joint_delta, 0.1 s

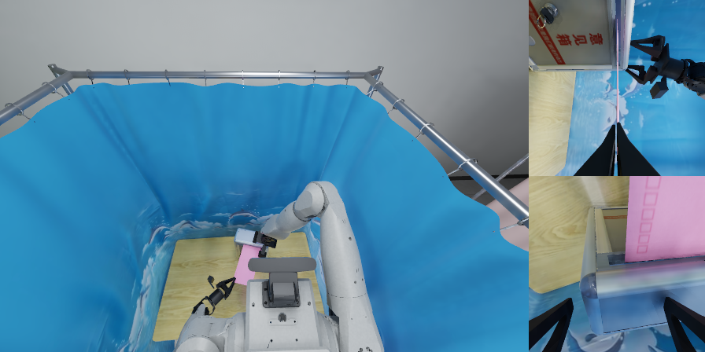R joints 58 -186 -24 107 -27 -7 14, 504 23 291, 24 10 -97, 23 96 16, 89. L joints -46 27 2 -116 97 33 25, 302 189 257, 70 -71 -1, 0 -1 100, 1. Camera -42 67 1440, 69 -4 -72, -2 -100 3

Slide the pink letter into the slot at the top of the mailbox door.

R502499499500499508504499 L532497490511510502484499
